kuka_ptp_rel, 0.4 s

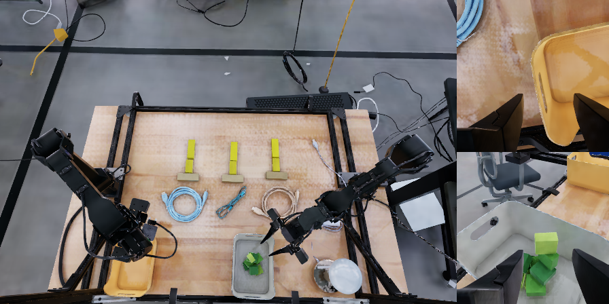R joints 33 84 29 31 0 0, -214 -118 135, -49 76 -42, 84 55 2, 37. L joints -45 84 62 -69 0 -34, -175 298 126, 1 1 -100, -98 19 -1, 37. Camera -298 11 1043, 41 0 -91, 2 -100 1

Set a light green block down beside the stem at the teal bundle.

R: PTP_REL {A1 -1.42, A2 6.89, A3 2.52, A4 4.19, A5 -2.77, A6 -0.89}
R: GRIP(37.1)
